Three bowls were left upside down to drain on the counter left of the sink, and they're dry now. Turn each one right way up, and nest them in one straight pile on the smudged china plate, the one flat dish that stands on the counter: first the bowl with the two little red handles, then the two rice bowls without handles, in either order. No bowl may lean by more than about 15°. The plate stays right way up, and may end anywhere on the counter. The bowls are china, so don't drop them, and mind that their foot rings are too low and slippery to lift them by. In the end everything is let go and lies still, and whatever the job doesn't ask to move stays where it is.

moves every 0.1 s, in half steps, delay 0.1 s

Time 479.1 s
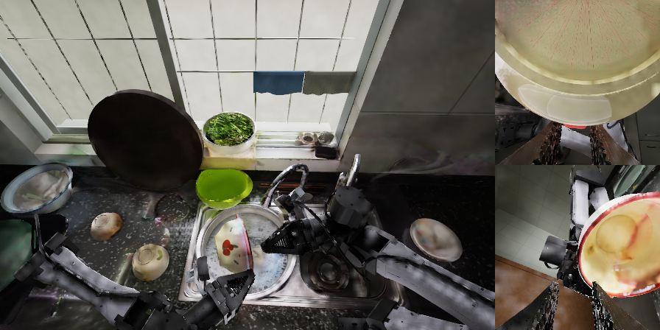C548 R507624304405502468487589544033 L501637294576505565506400500029

R498488518503512505500 L496470498496502488490
R497490517502512503500 L496470498498502490490
R497492517502510503500 L496470498498502490490
R499492516502510503500 L496470498496502488490
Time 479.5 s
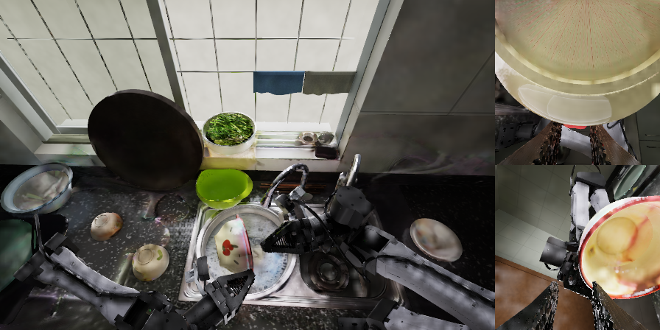C548 R507623305405502469487588545033 L501637294576505565506400500029

R499492516502510503500 L496470498496502488490
R499492516502510503500 L496470498496502488490
R499492516502510503500 L496470498498502490490
R499492516504510502500 L496470498498502490490
R499492516504510502500 L498470497498502490490
R499492513502508503500 L498472497498502490490
R499494513501508502500 L498472497498502490490
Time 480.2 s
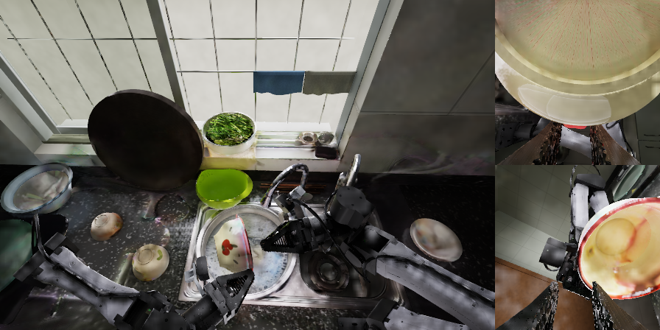C548 R507623305405501470487588545033 L501637294576505565506400501029

R501492512502508503500 L498472497498502490490
R499494513501508502500 L498472497498502490490
R501494512501508502500 L498472497498502490490
R500494510501508502500 L498474497499500491490
R500494510501506502500 L499480498500500493490
